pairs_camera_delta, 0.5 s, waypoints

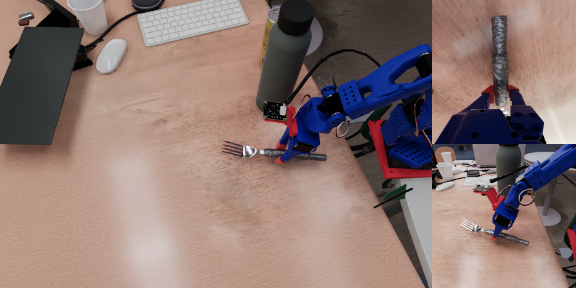R 129 19 628, -38 47 80, -6 85 -53, 18. Camera 605, 0 -45 -89

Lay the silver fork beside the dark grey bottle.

position x=+2 y=+5 z=+16 rotation rx=+0.1 ry=+0.2 rz=-0.1 grip=-18
